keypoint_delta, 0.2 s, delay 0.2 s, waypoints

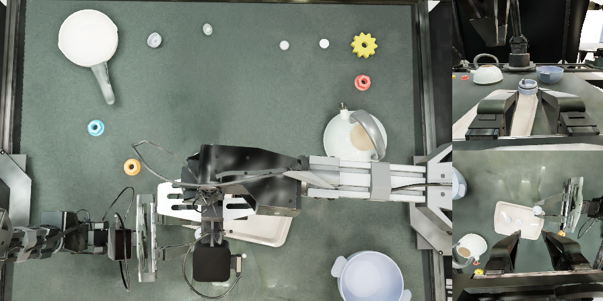R 1 684 -17, 1 97 -25, -100 1 -1, 42. L -24 761 -62, 100 -8 1, 1 0 -100, 24. Camera 856, 3 99 11, 100 -3 0

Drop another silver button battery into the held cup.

R520521554505498491495498493 L500499501500502509500502491
